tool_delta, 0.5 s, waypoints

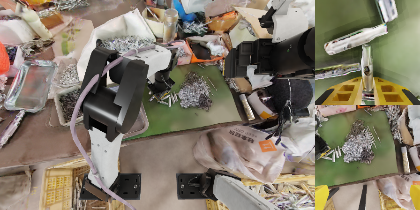R 228 244 216, 3 88 48, 100 -2 -2, 94. L 17 537 311, -1 100 -3, 77 2 64, 11. Camera 550, 0 90 44, 100 0 0

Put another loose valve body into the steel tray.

R500500500 L505490453501500500496
